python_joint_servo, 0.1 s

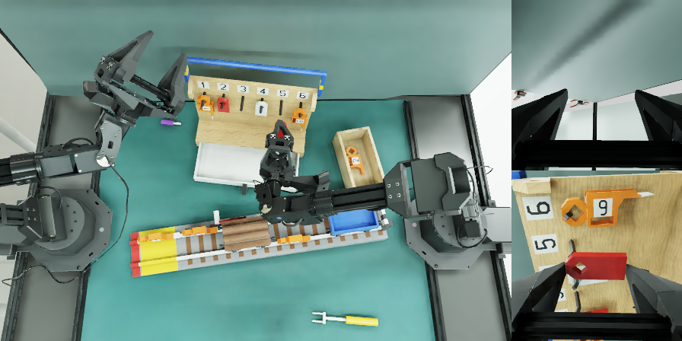R joints 1 29 5 -75 87 -145, 199 -46 169, 96 -13 -23, -22 4 -97, 57. L joints 17 -29 40 -49 -51 -68, 214 164 469, 76 -52 39, 1 62 79, 66. Camera -198 26 1035, 33 -2 -94, -1 -100 1
right.servo_j([0.012, 0.509, 0.079, -1.315, 1.511, -2.526])
right.gripper.move(0.057)
left.servo_j([0.300, -0.501, 0.694, -0.848, -0.898, -1.182])
left.gripper.move(0.066)

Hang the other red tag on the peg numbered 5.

right.servo_j([-0.006, 0.499, 0.074, -1.347, 1.496, -2.553])
right.gripper.move(0.016)
left.gripper.move(0.067)
